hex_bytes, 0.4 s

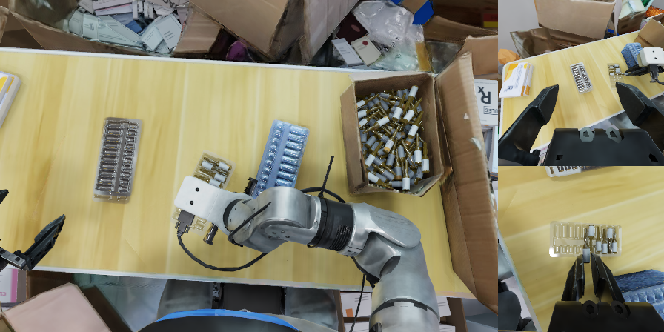R -56 703 96, -40 86 31, 40 -14 91, 9. L -281 545 65, 35 58 73, 91 -4 -41, 81. Camera 753, 0 98 22, 100 0 0

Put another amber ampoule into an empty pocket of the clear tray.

80D8028E9800800800F73800800800800800800008
